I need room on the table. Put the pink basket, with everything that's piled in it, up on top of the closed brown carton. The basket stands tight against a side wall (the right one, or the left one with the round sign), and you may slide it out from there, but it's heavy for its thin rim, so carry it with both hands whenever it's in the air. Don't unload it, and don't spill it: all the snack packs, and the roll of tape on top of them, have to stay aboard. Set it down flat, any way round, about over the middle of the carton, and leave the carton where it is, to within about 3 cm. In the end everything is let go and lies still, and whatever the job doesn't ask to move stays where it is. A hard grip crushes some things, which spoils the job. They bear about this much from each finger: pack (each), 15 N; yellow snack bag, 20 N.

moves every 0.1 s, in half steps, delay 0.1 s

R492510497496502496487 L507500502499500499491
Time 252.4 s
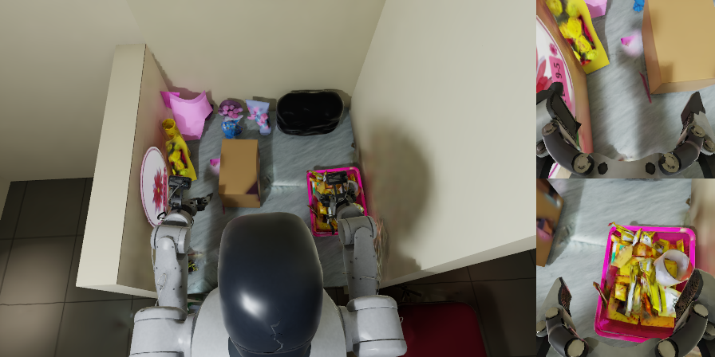C567 R557786359484561577598501519121e574777237 L433778352506558581600503491121e430773229

R480518494492504494487 L513502502496502496491
R461530490486504491468 L525502504493504493476
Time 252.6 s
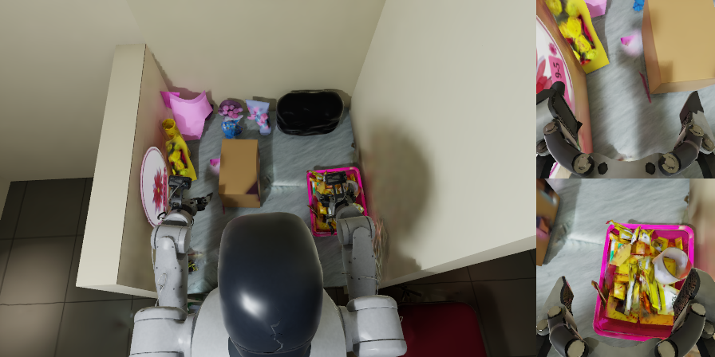C567 R556788358488564576599499517110e574777238 L434778352507559580600502490113e431773230

R451540488482506487475 L534502504492504491481
R441552489478508485460 L542500507493504490466
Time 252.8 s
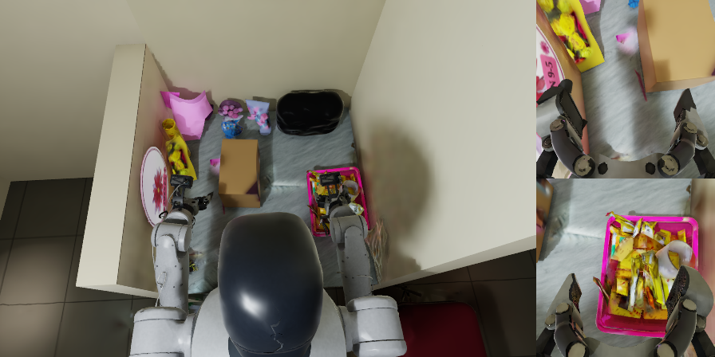C567 R553793356494569572599494514088e571778240 L437778352510562578599499489096e432773232

R437558491475508482469 L545502507492504488475
R436562496474508484460 L545504507489504488463
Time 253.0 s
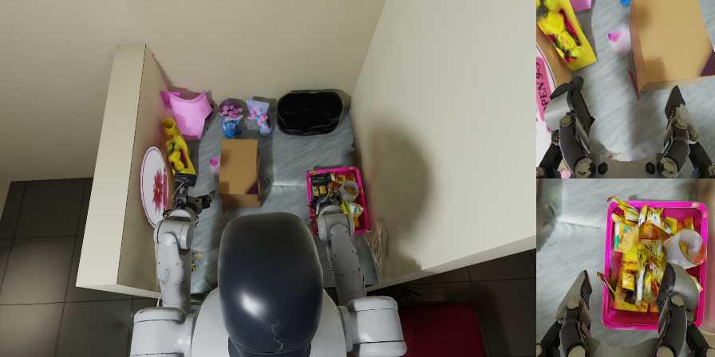C567 R548799355502576565599488511063e567778244 L441779353513563576599494488074e433773234

R441564501475508485472 L546502509489504488475
R454558507479506487473 L542500507492504488470
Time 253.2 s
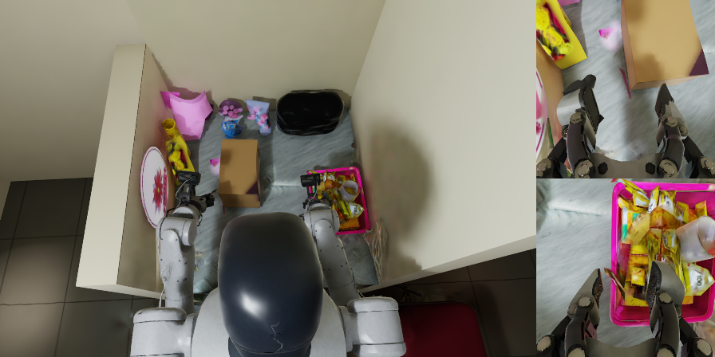C567 R543806355509581557598483509039e563778248 L446779354516566573599490487052e435774237

R464554512482504489485 L535500505493504490482e491498519
R478542515488504492489e448494524 L527502505495504494481e484498515
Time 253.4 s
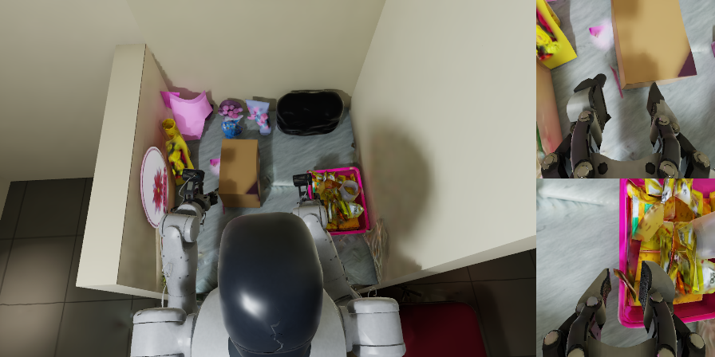C567 R539812356513585552598480508026e559778252 L450779354520567571598485486036e435774239

R485532514490504495495e450494517 L520502504497504497489
R488522508493504501500 L514502500497502497490
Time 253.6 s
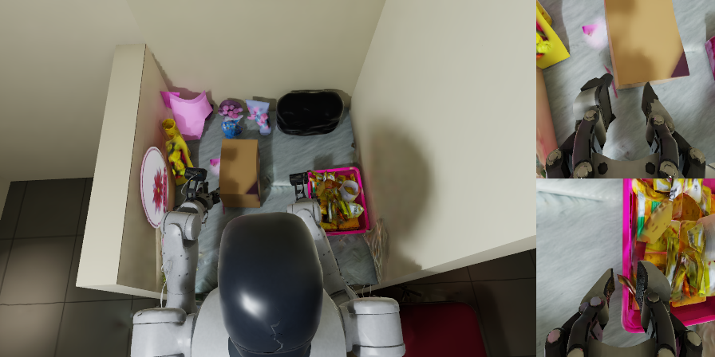C567 R538815357516586548597478508022e555777254 L451779354522568570598484485026e434773241

R496514507 L508502500497500497495
R498506504 L507500502e486498505
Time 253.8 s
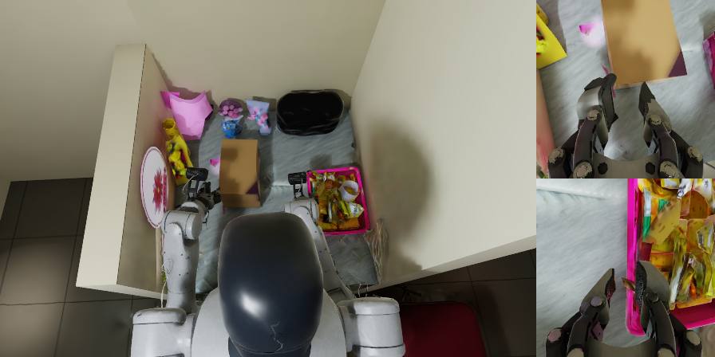C567 R538817357516587547597478507022e553777255 L452779354522568570597483485023e434773241

Re485498498 L506500500e484498504
Re485498498
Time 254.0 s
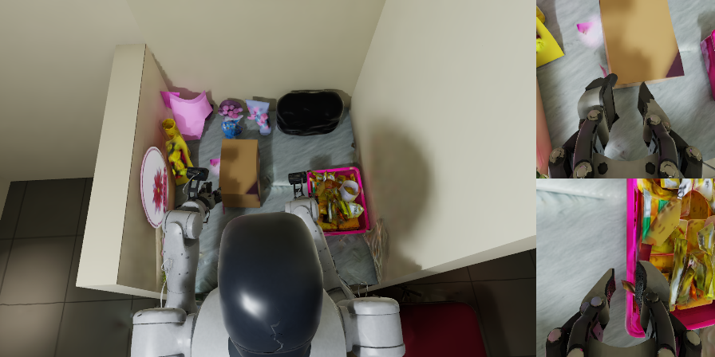C567 R538817358516586547597478507022e552777255 L453780354523568569597482486022e433773241

R496500498
hold
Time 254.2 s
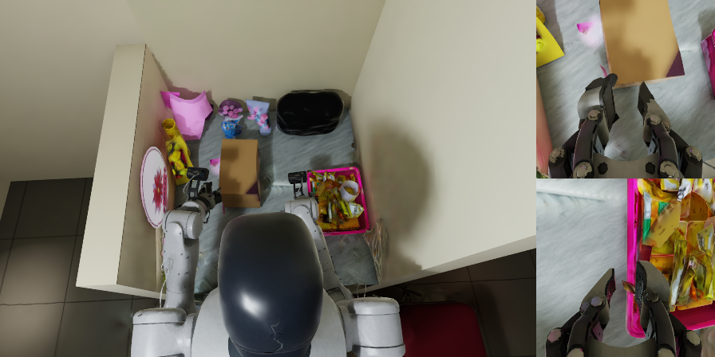C567 R538817358516587547597478507022e552777255 L453780354523568569597482485022e432773241

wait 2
R503506500
R506512500
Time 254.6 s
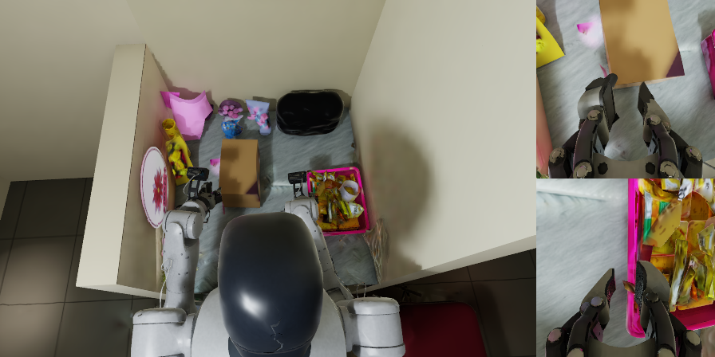C567 R538817358516587547597478507022e551777255 L453780354523568569597482485022e432773241

R509514497
R509514497e486500491
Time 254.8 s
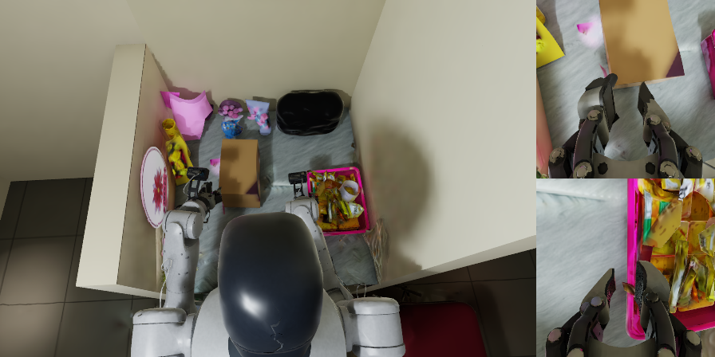C567 R538818358516587547597478507022e551777254 L453779354523568569597482485022e432773241

R510514499e483498491
R503512497
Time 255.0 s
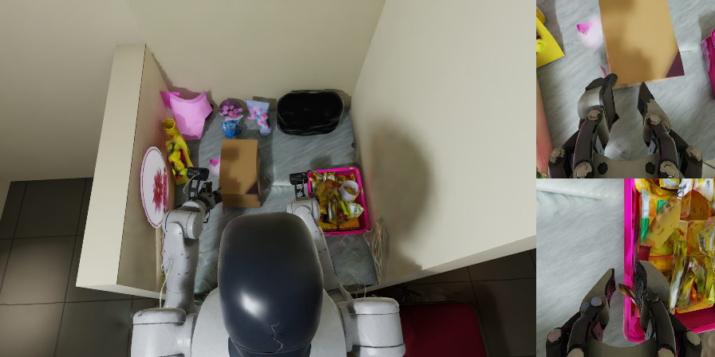C567 R539820358516587547597478507022e550777253 L453779354523568569597482485022e432773241

R503512500
R504512504
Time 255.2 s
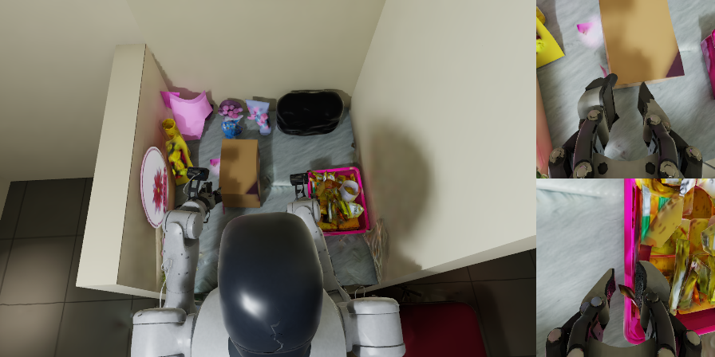C567 R540820358516587547597478507022e550777253 L453779354523568569597482485022e432773241

R503514506
R503512509
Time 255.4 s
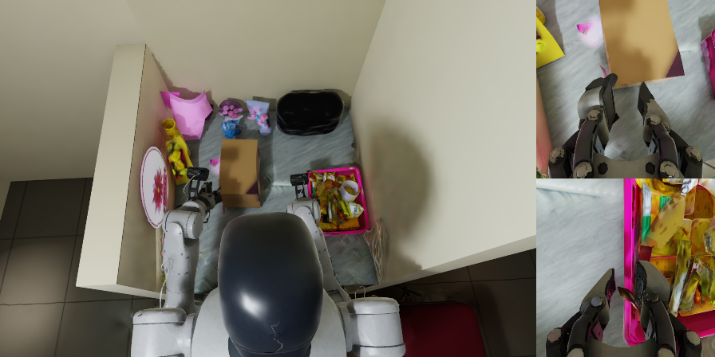C567 R540822358516587547597478507022e550777253 L453779354523568569597482485022e432773241

R503510509
R503508509
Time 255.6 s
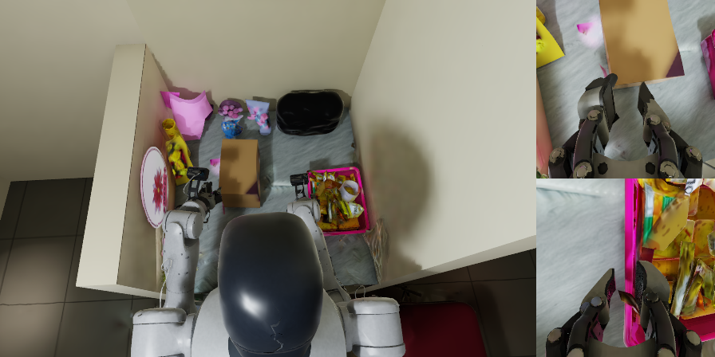C567 R540823359516587547597478507022e550777254 L453779354523568569597482485022e432773241

R504510507
R505510509e491498505
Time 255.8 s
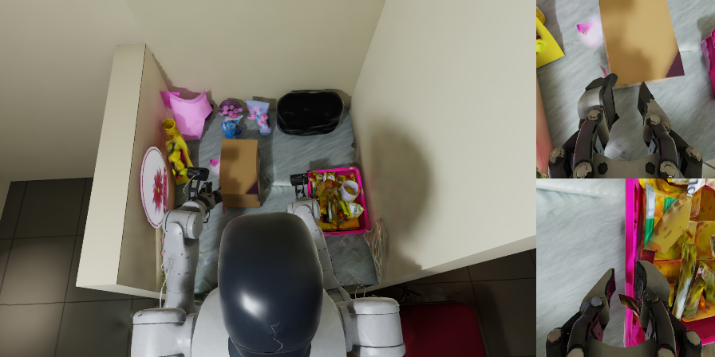C567 R540824359516587547597478507022e550776254 L453779354523568569597482485022e432773241

R505510509e493498507
R501510510
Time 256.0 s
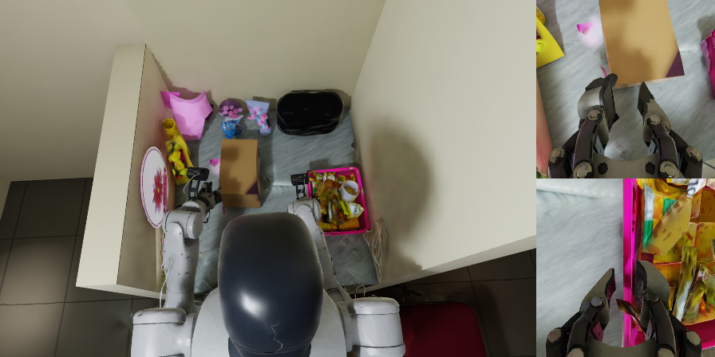C567 R541826360516587547597478507022e549776254 L453779354523568569597482485022e432773241

R501510510
R501506507
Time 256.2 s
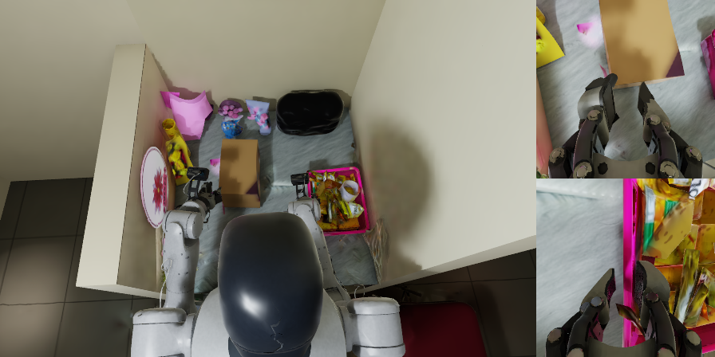C567 R541827361516587547597478507022e549776255 L453779354523568569597482485022e432773241

R501506507
R503508509
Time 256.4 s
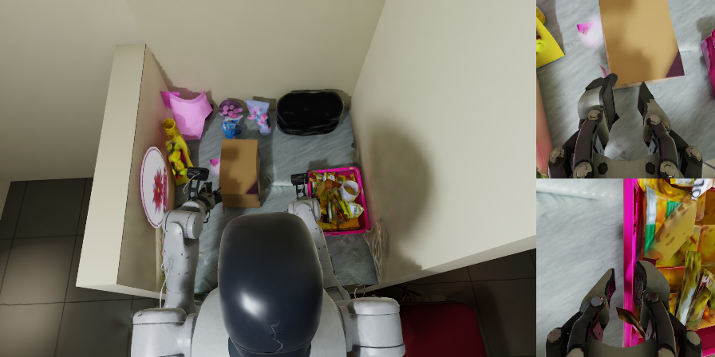C567 R541828361516587547597478507022e549776255 L453779354523568569597482485022e432773241

R503512509
R504512510
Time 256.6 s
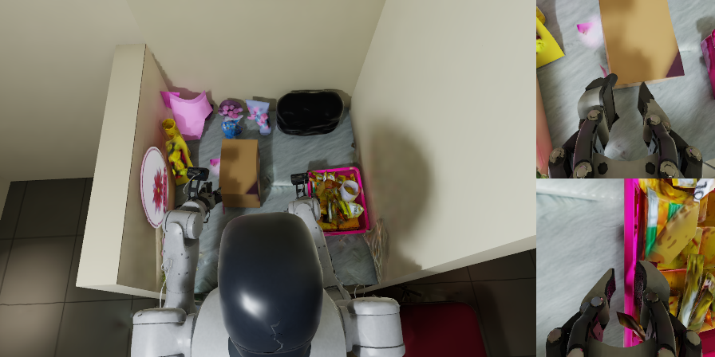C567 R541829362516587547597478507022e549776256 L453779354523568569597482485022e432773241

R505510509
R504504507
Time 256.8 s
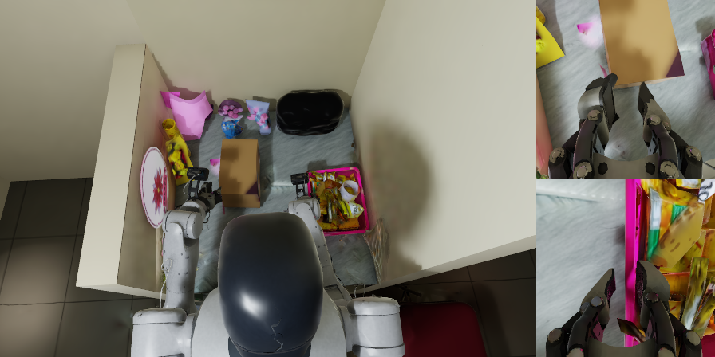C567 R541830362516587547597478508022e549776256 L453779354523568569597482485022e432773241

R503500503
R504498502
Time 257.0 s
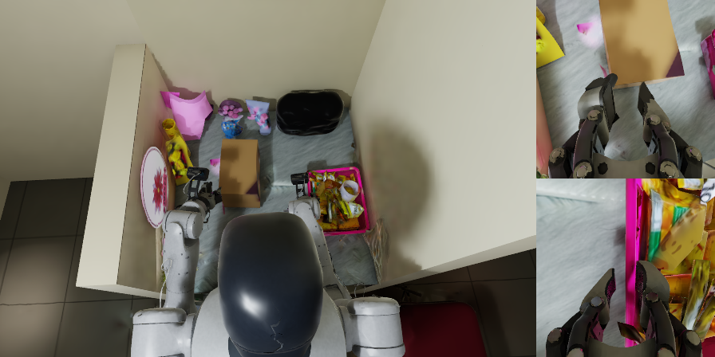C567 R541830362516587547597478508022e549776256 L453779354523568569597482485022e432773241

R504498502
R503498503
R504498502
R504498502
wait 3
R504500502499500499478
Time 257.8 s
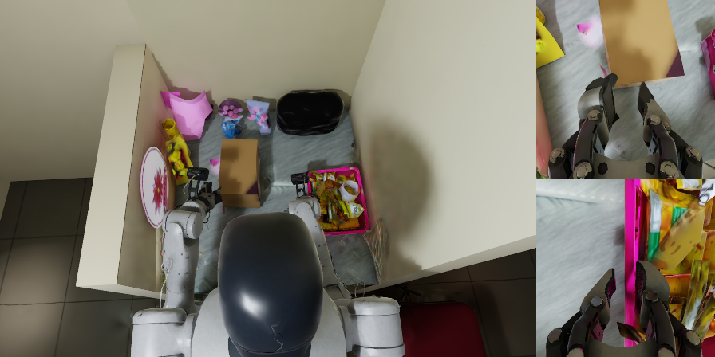C567 R541830362516587547597478507021e549776257 L453779354523568569597482485022e432773241

R504500502499500499478
R500500500500500500489
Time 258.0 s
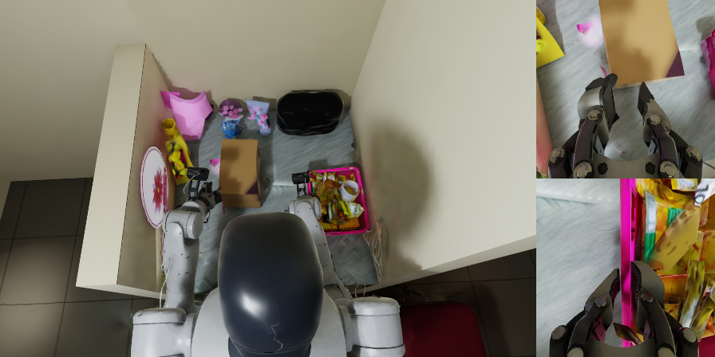C567 R542830363516587547597478507010e550776257 L453779354523568569597482485022e432773241

R497502500500500500490
R494502500500500500490
R493502501500500500490
R487502501
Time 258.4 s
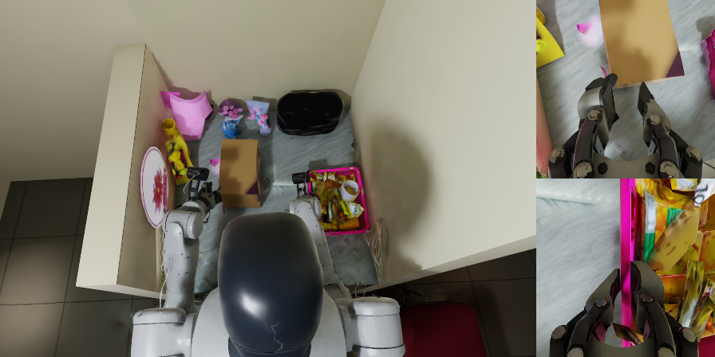C567 R542830363517587547597478507010e549776257 L453779354523568569597482485022e432773241

R481502504
R473502503
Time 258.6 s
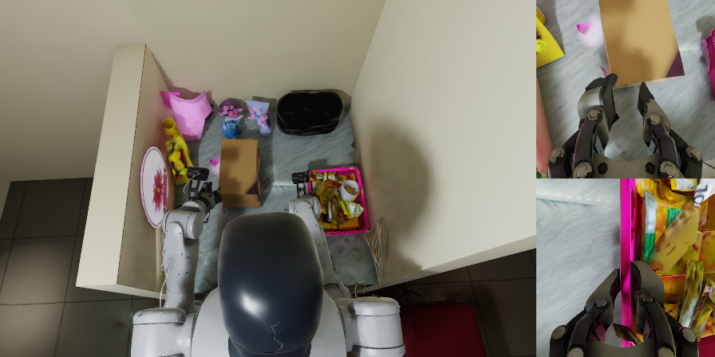C567 R542830363517587547597477506010e549776257 L453779354523568569597482485022e432773241

R466502504
R457502504
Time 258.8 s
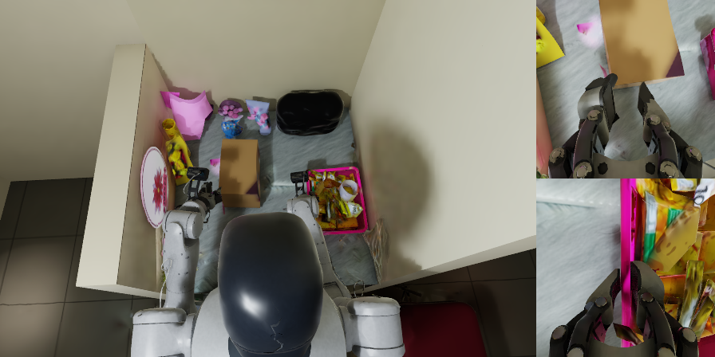C567 R540830364518586547597477506010e548775259 L453779354523568569597482485022e432773241

R453502505
R449502507e492494518
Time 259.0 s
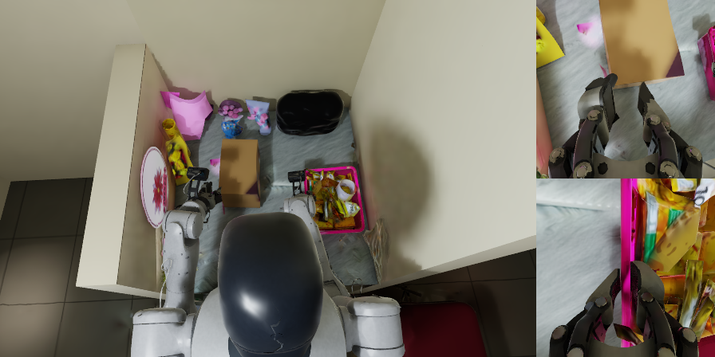C567 R537830365518586547597477506010e547775259 L453779354523568569597482485022e432773241

R449502507e495494521
R452500507
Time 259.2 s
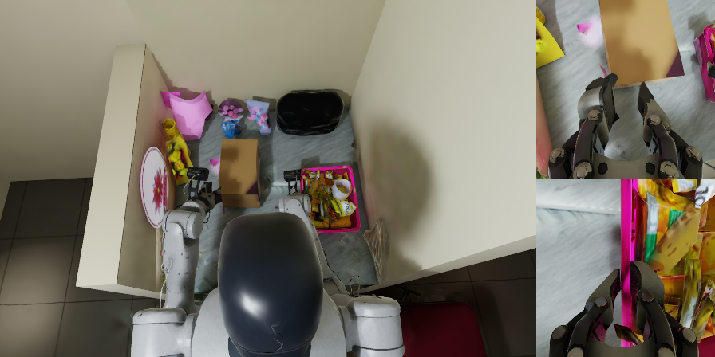C567 R532830366517586547597477506010e546774262 L453779354523568569597482485022e432773241

R453500508
R447502508
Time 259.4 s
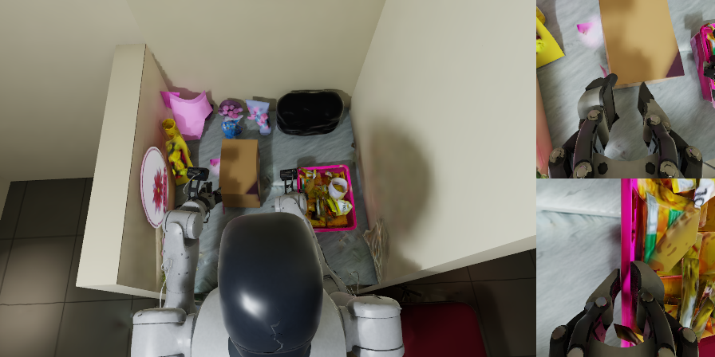C567 R529830367518586547597477506010e545773264 L453779354523568569597482485022e432773241

R447502508
R450500505
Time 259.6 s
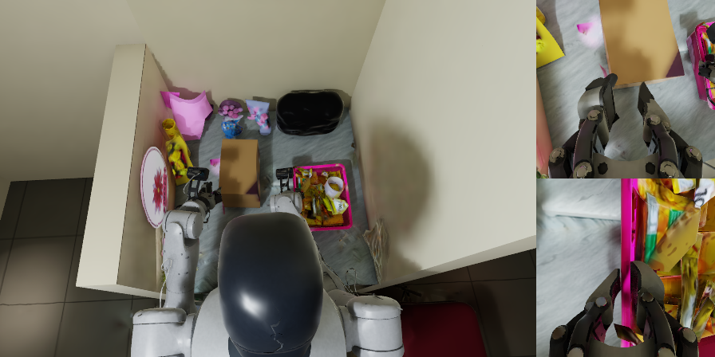C567 R526830368518586547597477506010e543772265 L453779354523568569597482485022e432773241

R453500505e496490523
R457502504e503492524
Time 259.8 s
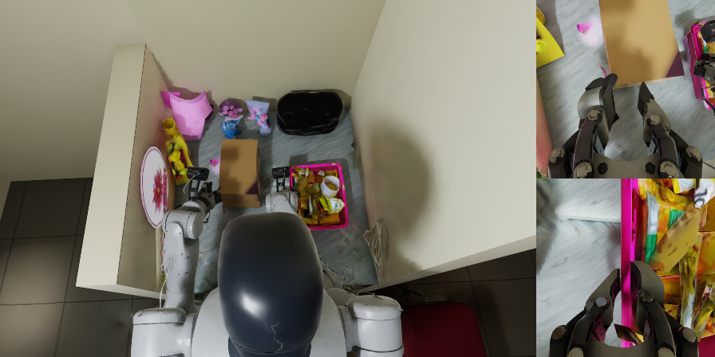C567 R520830369517587547597478505010e542771268 L453779354523568569597482485022e432773241

R464500506
R474500505
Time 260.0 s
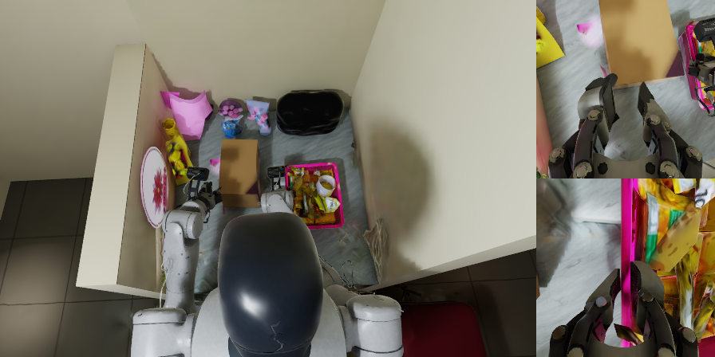C567 R518830369517587547597477506010e542770270 L453779354523568569597482485022e432773241

R474500502
R477502499
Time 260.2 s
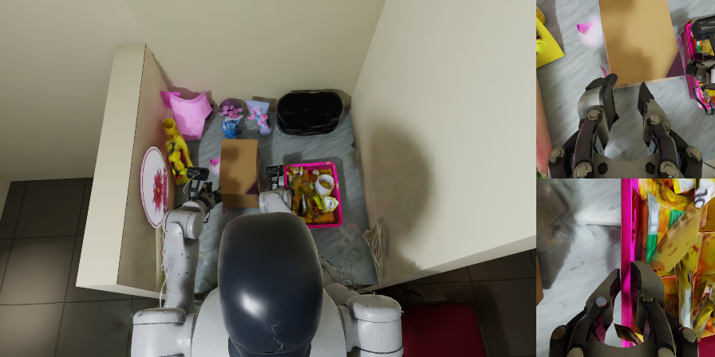C567 R516830370517587547597477506010e541769271 L453779354523568569597482485022e432773241

R482502498e508498512
R486502497e510498510
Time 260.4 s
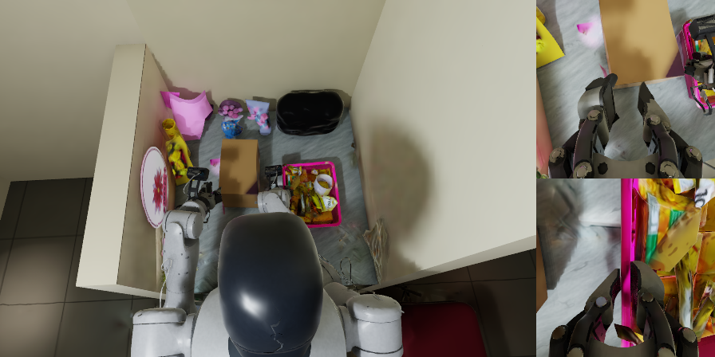C567 R514830370517587547597478506010e541769272 L453779354523568569597482485022e432773241

R493500498
hold
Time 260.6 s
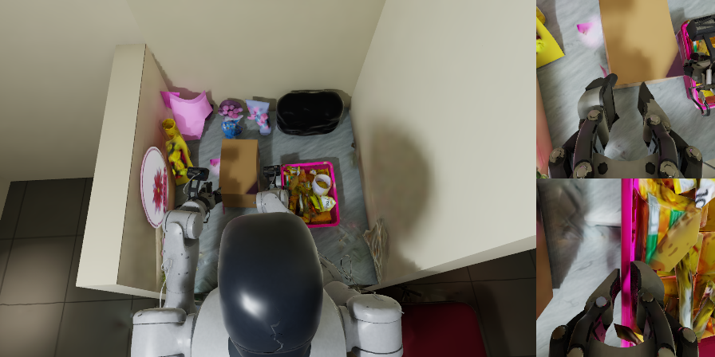C567 R514830370517587547597478506010e542769272 L453779354523568569597482485022e432773241

hold
R496500498500498500514
R494500500500498500508
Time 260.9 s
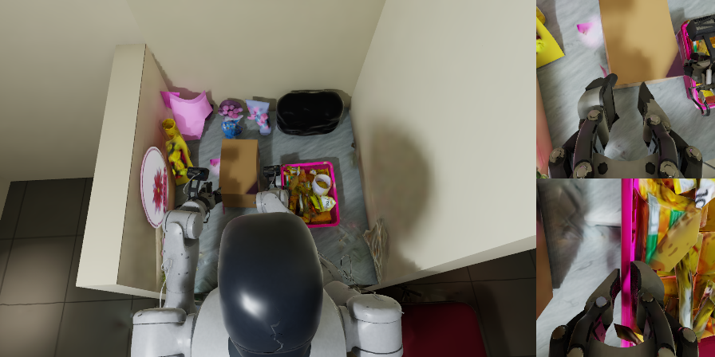C567 R514830370517587547597478507011e542769272 L453779354523568569597482485022e432773241

R493482490500500500505
R492464480 Le477496502
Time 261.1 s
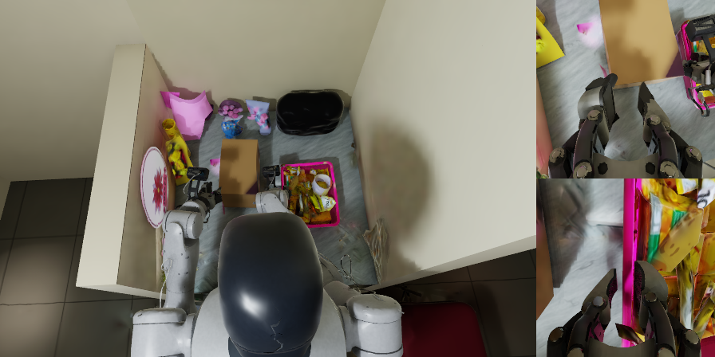C567 R513830370517587547597478507018e542769272 L453779354523568569597482485022e432773241

R488436470503500503500 L518500508497500500500e481496515
R487420460503500506500e521516475 L538502514
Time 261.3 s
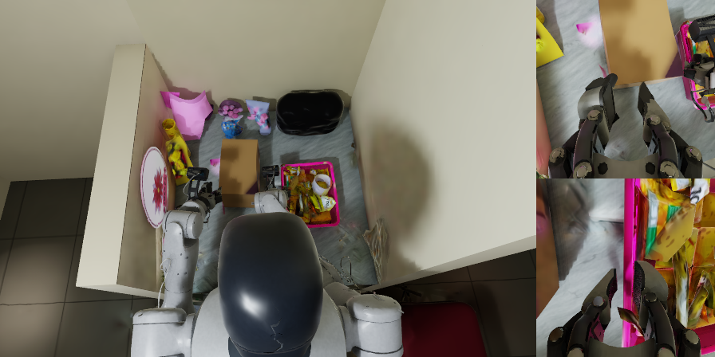C567 R512823366516587547597478507018e542770270 L454780355522569569597482486022e431773243

R510406464509498516500e537524460 L570500522493502498500
R534402469513498523500 L591502527489502497500
